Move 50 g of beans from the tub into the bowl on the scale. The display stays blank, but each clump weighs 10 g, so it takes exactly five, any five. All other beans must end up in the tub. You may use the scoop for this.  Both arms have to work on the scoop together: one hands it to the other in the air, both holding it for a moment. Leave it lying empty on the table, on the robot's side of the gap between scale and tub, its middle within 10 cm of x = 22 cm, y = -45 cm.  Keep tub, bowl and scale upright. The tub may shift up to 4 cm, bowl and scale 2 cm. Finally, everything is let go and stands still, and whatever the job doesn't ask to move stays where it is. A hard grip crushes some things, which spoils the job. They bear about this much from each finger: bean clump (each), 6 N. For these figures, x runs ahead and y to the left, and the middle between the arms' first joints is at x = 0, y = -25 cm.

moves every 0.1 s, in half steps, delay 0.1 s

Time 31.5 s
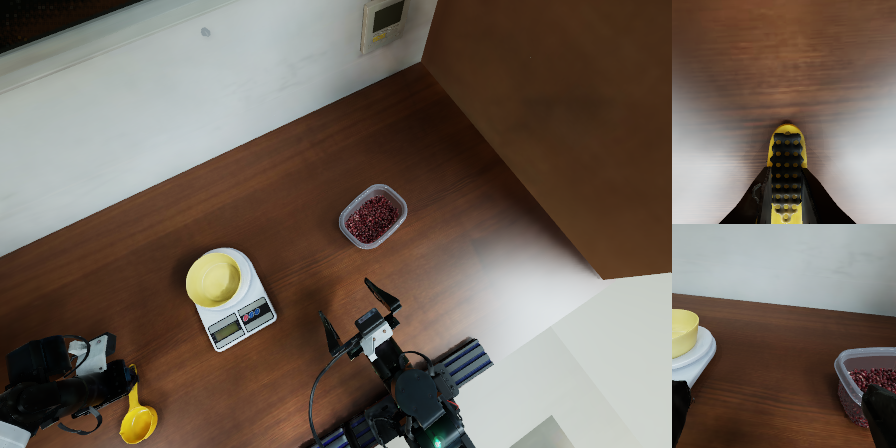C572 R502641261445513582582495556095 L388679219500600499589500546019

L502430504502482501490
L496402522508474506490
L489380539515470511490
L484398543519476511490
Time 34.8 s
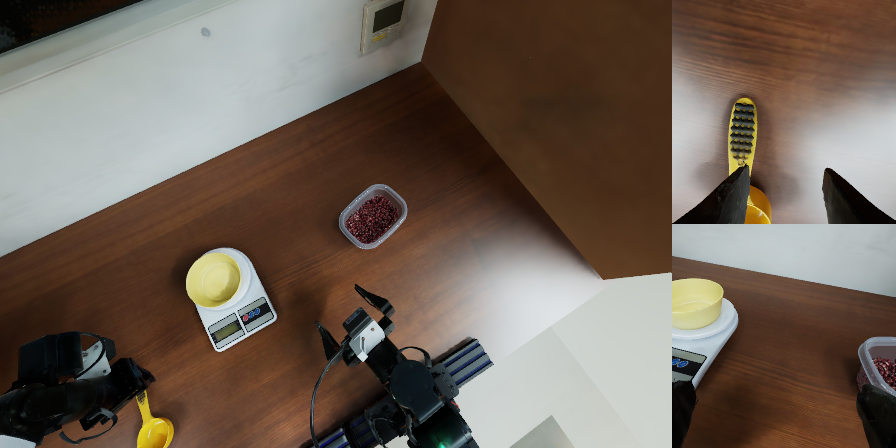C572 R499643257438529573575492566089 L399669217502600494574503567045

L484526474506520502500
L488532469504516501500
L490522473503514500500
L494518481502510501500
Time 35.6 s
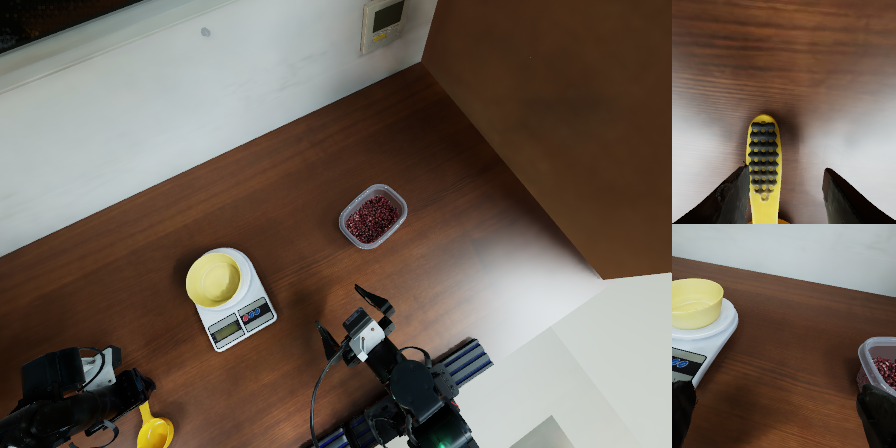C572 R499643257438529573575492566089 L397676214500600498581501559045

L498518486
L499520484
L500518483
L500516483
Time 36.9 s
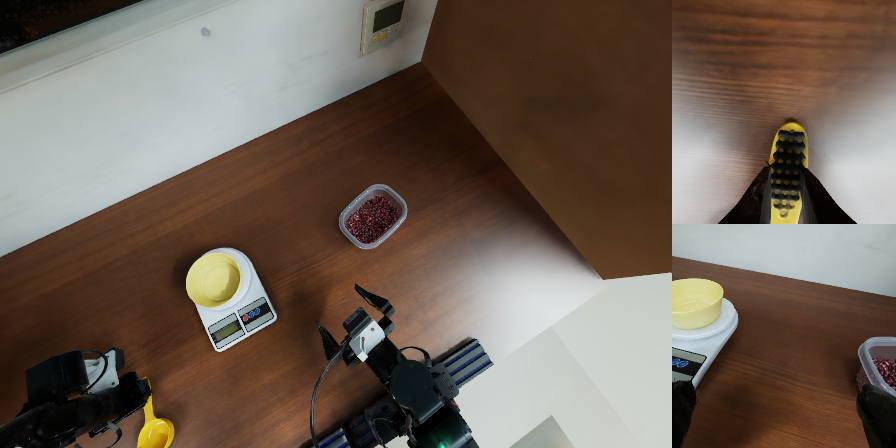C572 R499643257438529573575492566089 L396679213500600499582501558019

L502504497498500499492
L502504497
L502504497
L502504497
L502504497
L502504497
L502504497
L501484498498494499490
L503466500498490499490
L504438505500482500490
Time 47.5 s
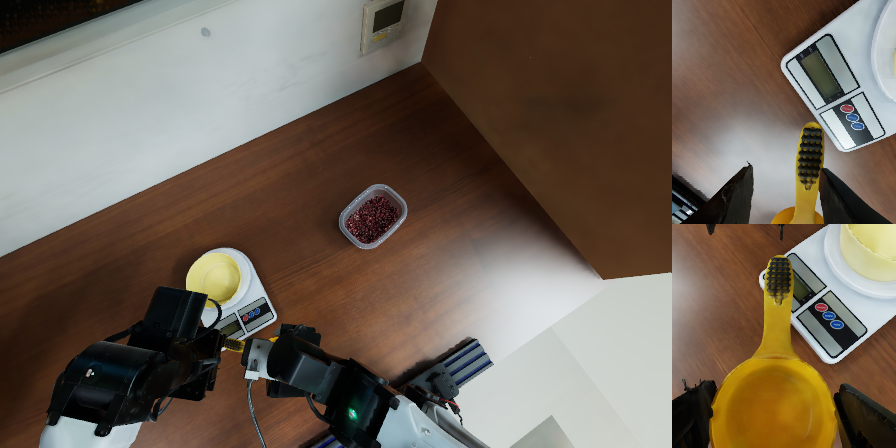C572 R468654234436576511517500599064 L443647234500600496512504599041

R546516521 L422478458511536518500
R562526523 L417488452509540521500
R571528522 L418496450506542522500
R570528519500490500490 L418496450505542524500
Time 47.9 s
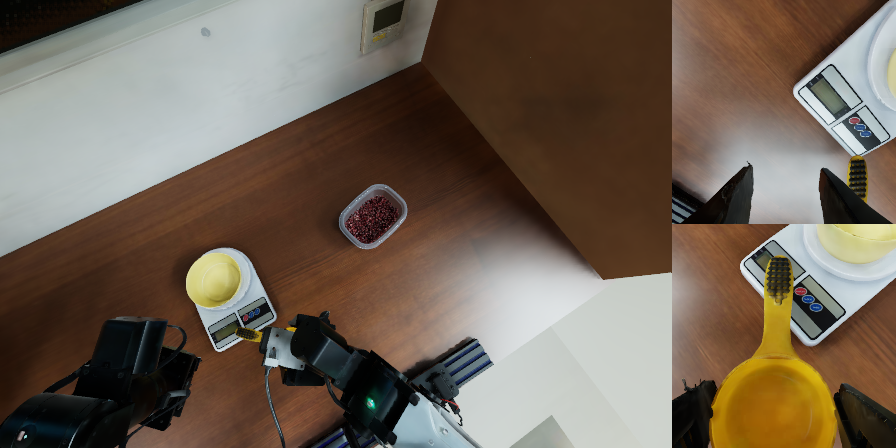C572 R476656239435575514521500598064 L433644227495600504526497597041

R569526518500488500490 L418496450505544524500
R567526517500486500490 L418496450506544526500
R564524514500486503490 L417496447504544525500
R563524516500484503490 L417496447504544525500
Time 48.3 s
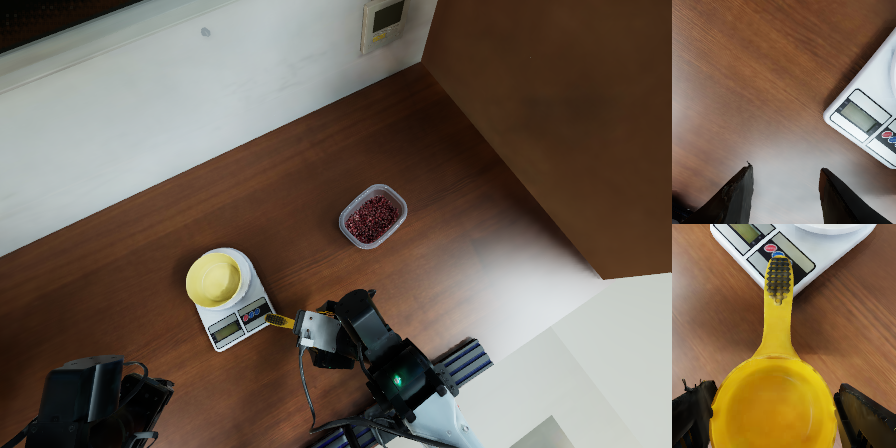C572 R489660245436576515523500597064 L422643219487599511543495590041

R562528513500484503490 L417498447504546525500
R558526515502482504490 L422498448501546526500
R535516506503482502490 L445498463497536520500
R525520503505484504490 L458500472495532516500
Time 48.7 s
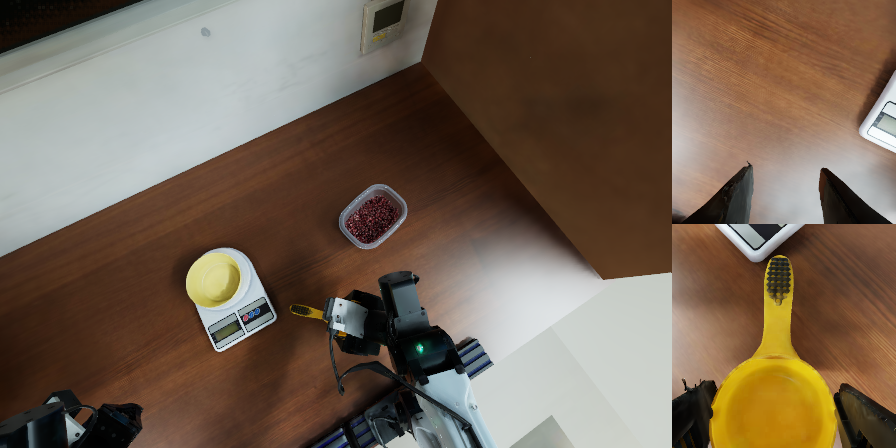C572 R501665249437577513523502597064 L410643210481596519558495581041

R520522507505488504490 L464502478497526515500
R522530507500492503490 L464502478498522513500
R514524501500492503490 L473500486499518509500
R505524494499492504490 L483500493498512506500
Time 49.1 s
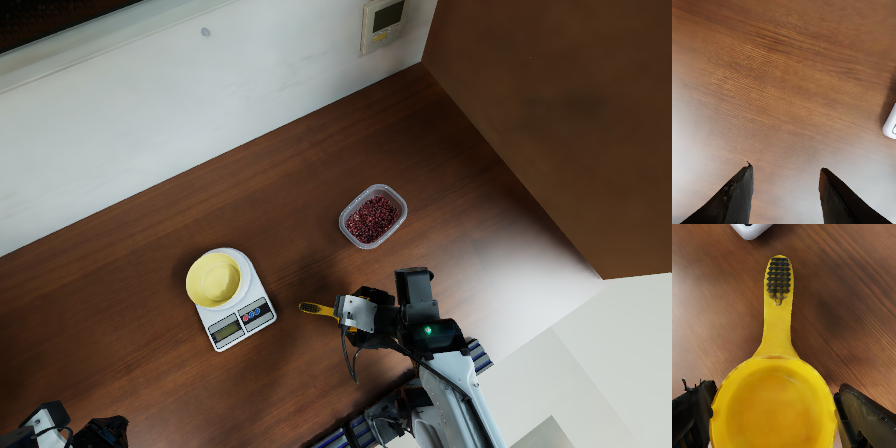C572 R505668251436576512519500598064 L406643206477595522567498575041

R498524493499494504490 L491502499498508503500
R497526490 L493502500498506503500
R498524489493498502490 L493502500
R497524490493500502490 L493502500
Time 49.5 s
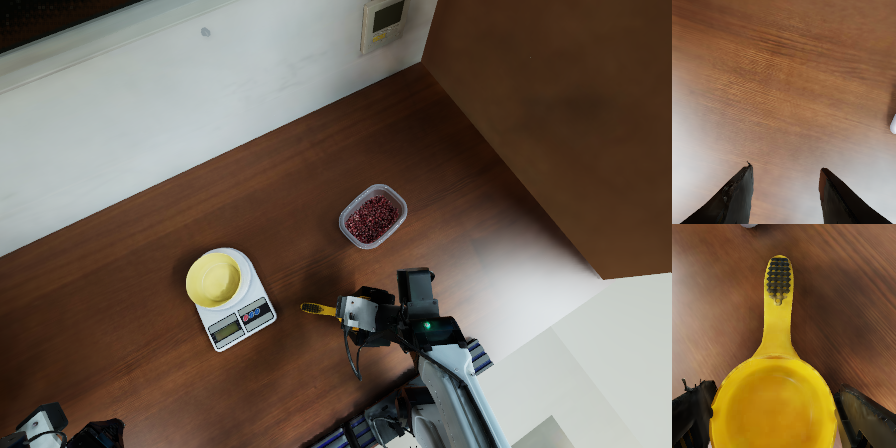C572 R506672252435575512516498599064 L405643206477595523569500572041

R499518492 L496502499
R498518489493500502490
R499520492494500501490
R499518492493500502490
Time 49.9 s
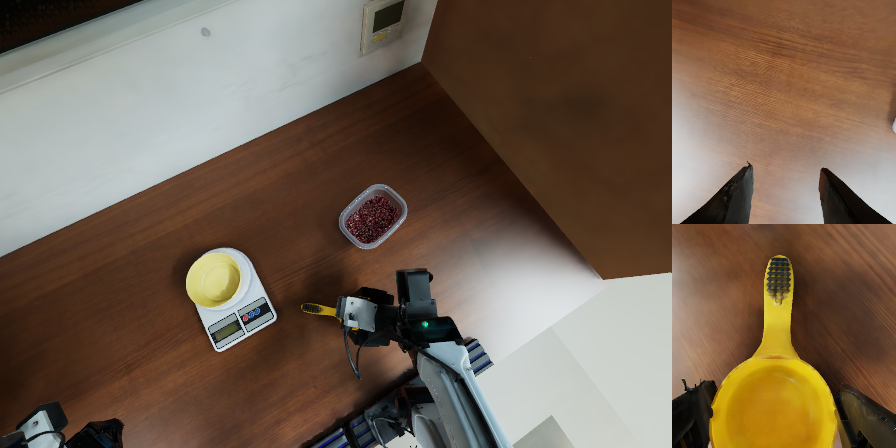C572 R506674252435575512516498599064 L404643206476594523570501571041

R498512489493500502490
R498508489493500502490
R499506492
R498504493
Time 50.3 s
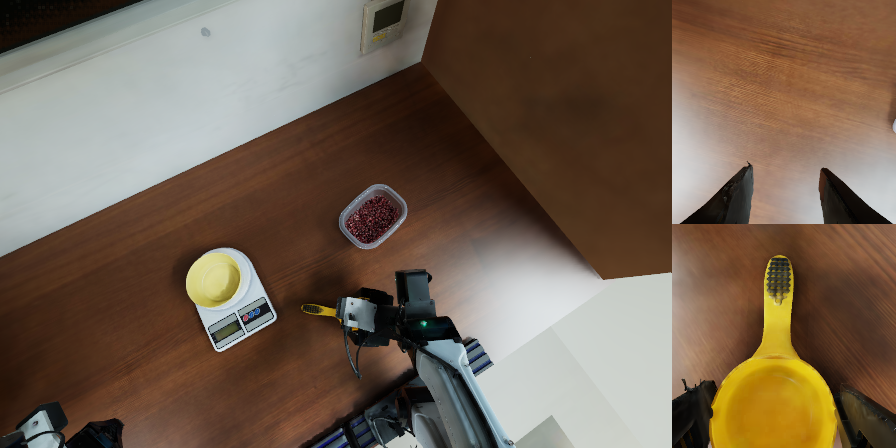C572 R506675251435575512516499599064 L404643206476594523571501571041

R498504493
R499504494
R501502496497500500525
R500502497498500499525
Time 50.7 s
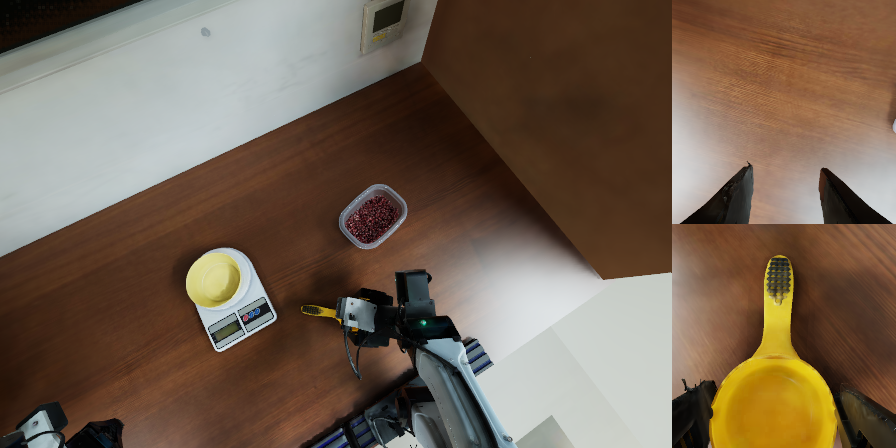C572 R506676251435575511516500599068 L404643206476594523571501571041

R500500497500500500516
hold
hold
hold
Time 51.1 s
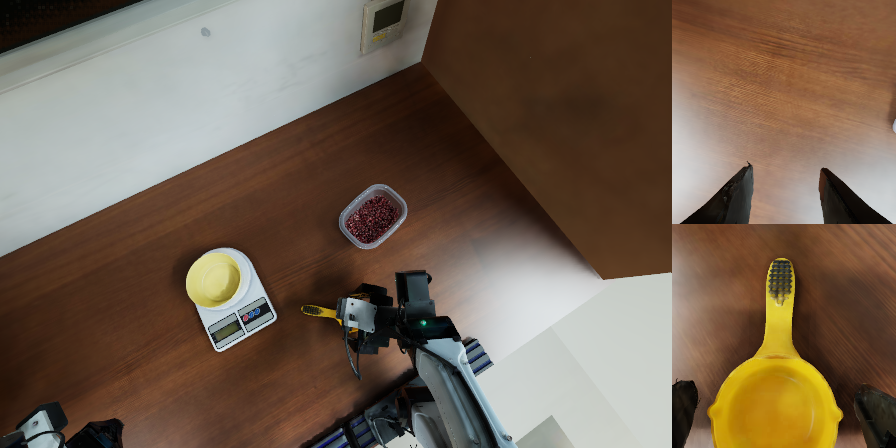C572 R506676251434575510516501599087 L404643206476594523571501571041

hold
R495490506503500502500
R492480514506500505500
R494438515505500504500
R498398516
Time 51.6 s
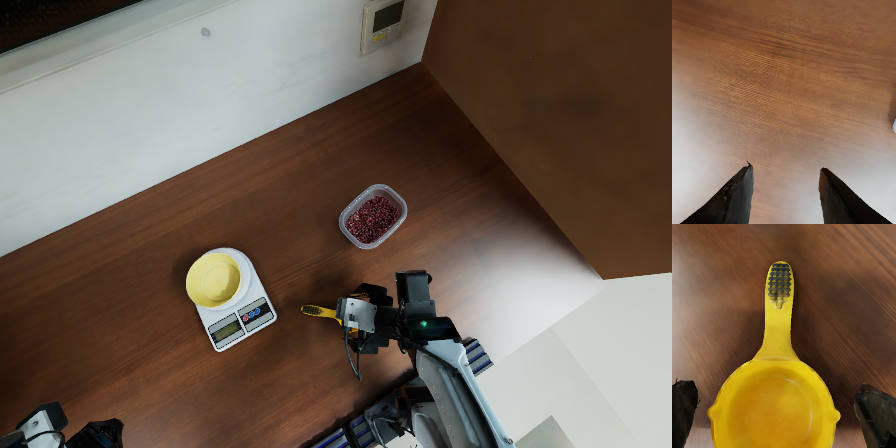C572 R505675250434574510516501599087 L404643206476594523571501571041

R505382544505508494500
R509392566505514486500
R517436575495524476500
R523472576486530468500
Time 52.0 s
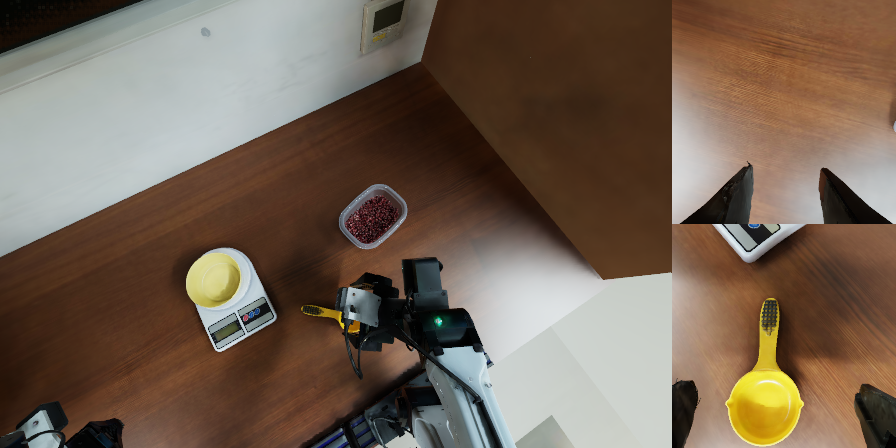C572 R506658255436576512519500598087 L404643206476595522570501571041

R529500573478534462500
R533506571476538458500
R534504572477538456460
R537504572477540456460
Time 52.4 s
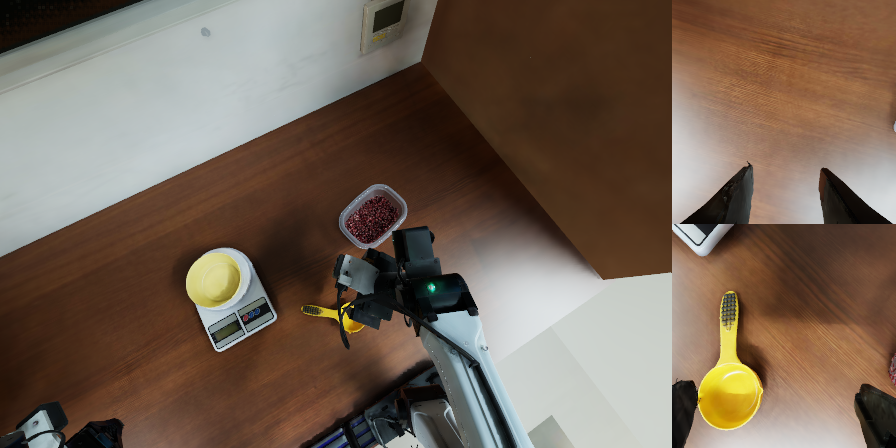C572 R508656266450586511532507594077 L404643206476595522570501571041

R537504574479538455460
R537504574480538456479
R535502578483538455490
R534500579486538455500
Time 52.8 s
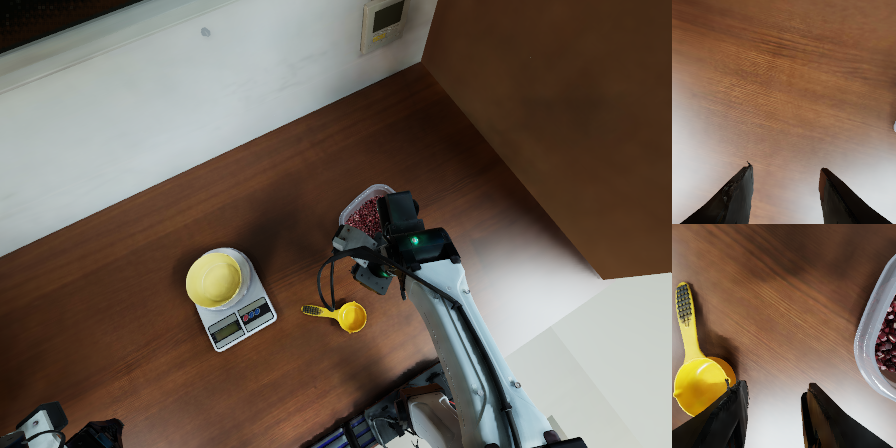C572 R512657276469595504549512586028 L404643206476595522570501571041

R534500579486538455500
R533502576487536456500
R526502559492526467500
R524500552495522469500
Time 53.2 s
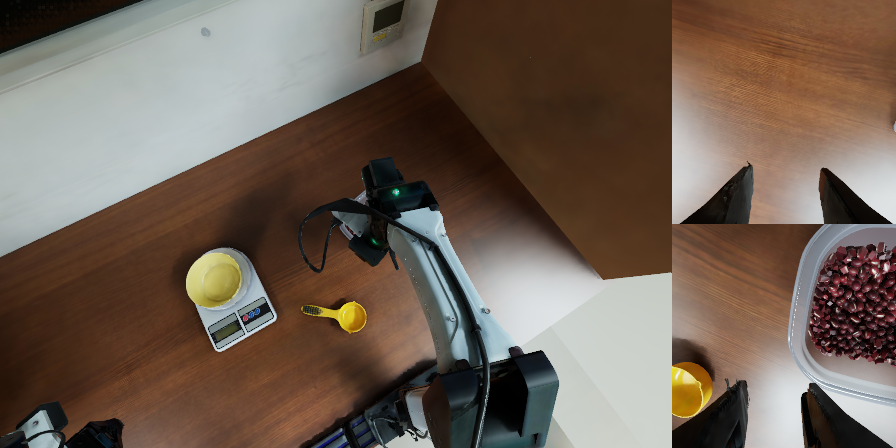C572 R515658287487599497564510576028 L404643206476595522570501571041

R521498545496520472500
R519498549497520473500
R517500542496518475500
R514500532500512480500
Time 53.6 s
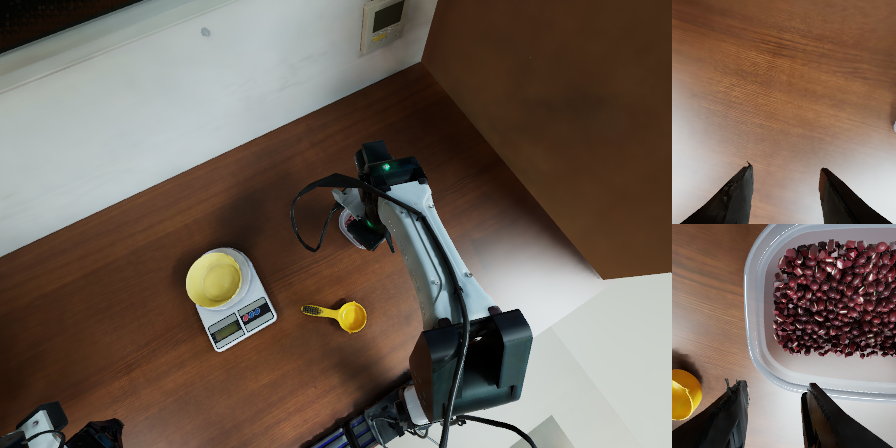C572 R517658293497600493572507569028 L404643206476595522570501571041

R512500528500510483500
R512498524499508482500
R512500528499508482500
R512502528499508482500
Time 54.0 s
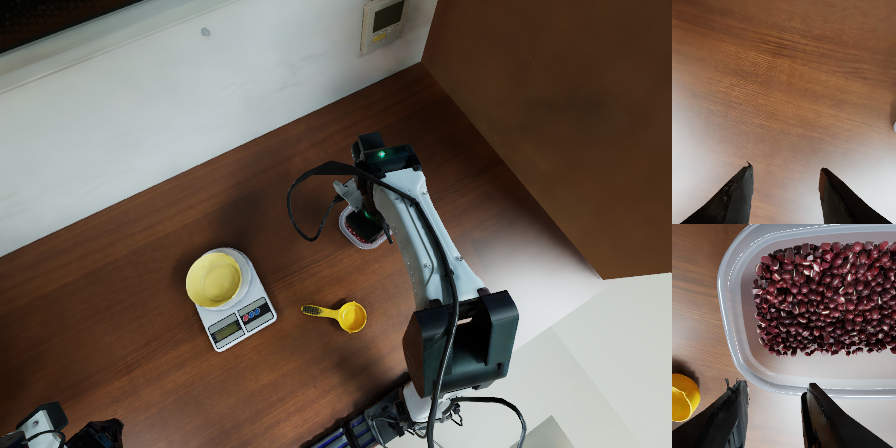C572 R518658295501600491575506566028 L404643206476595522570501571041

R512502528497510483500
R511502523499508484500
R509502519502504487500
R508500513503502490500
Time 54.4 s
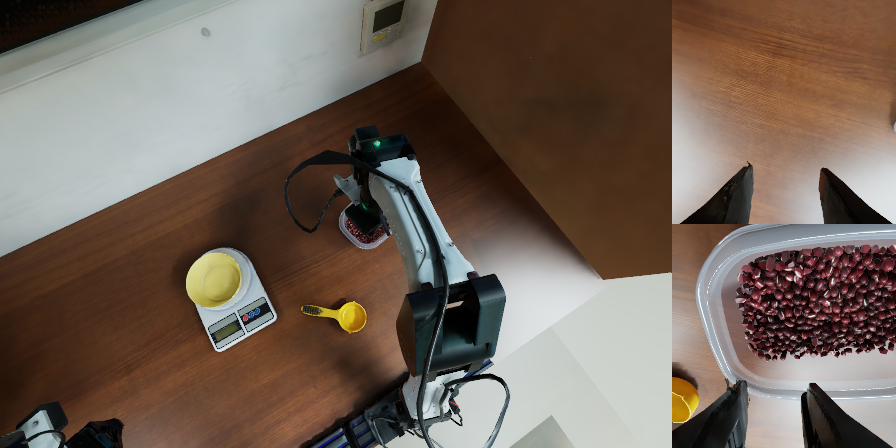C572 R519658298505599488578504562028 L404643206476595522570501571041

R507500510503500490500
R506500512501500491500
R507500510501500491500
R504500508500500493500
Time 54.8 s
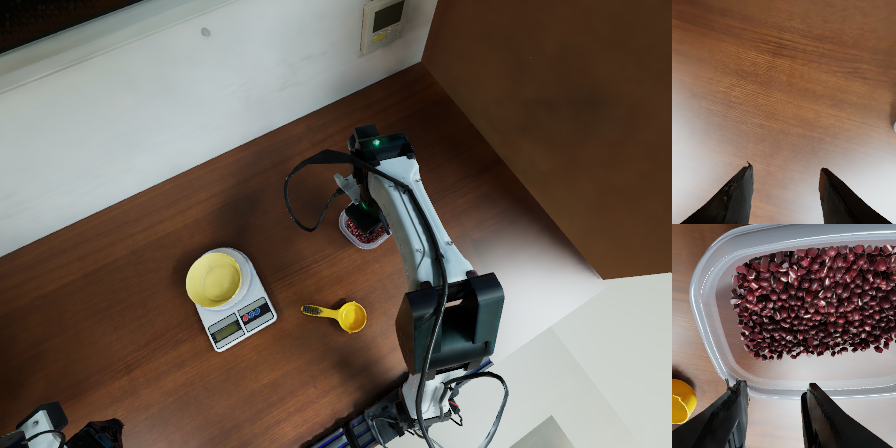C572 R519658299507599488578502562028 L404643206476595522570501571041

R505500504
hold
hold
hold
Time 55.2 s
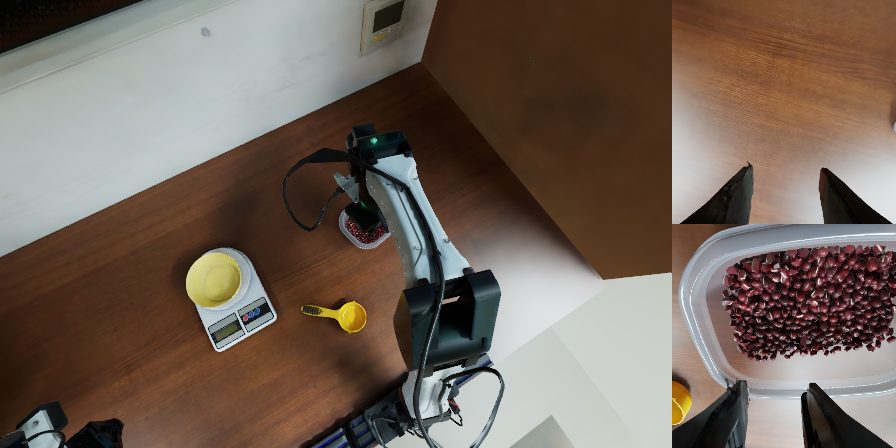C572 R520658299509599489578500562028 L404643206476595522570501571041

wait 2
R500514497
R502526497502502501500
R505552489
R510574483497504500500
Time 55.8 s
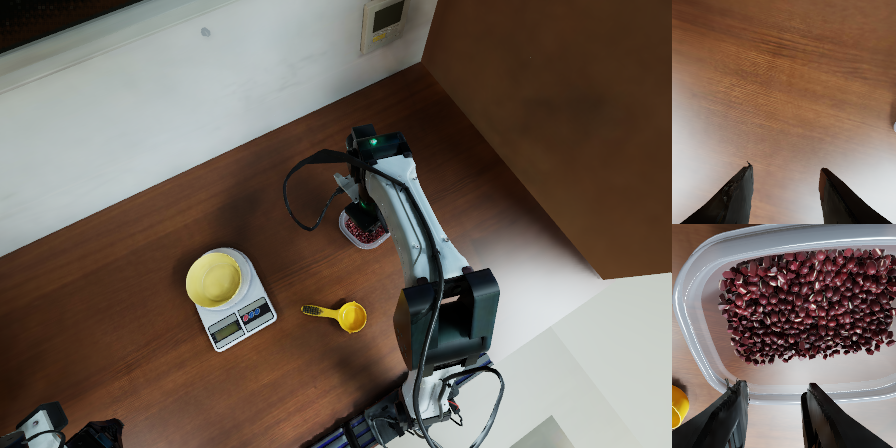C572 R520661300509599489579499562028 L404643206476595522570501571041

R510566480
R509554481
R506540485
R506534485
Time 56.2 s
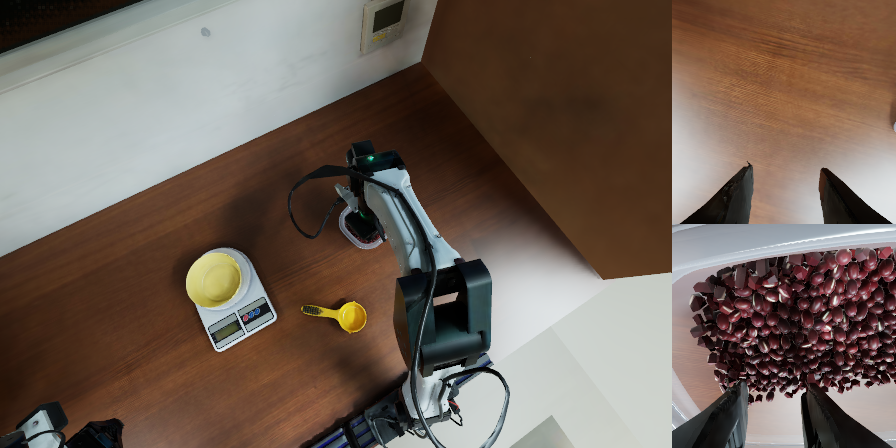C572 R520670298509599489579499561028 L404643206476595522570501571041

R505524486
R505518489
R504514491
R506514492
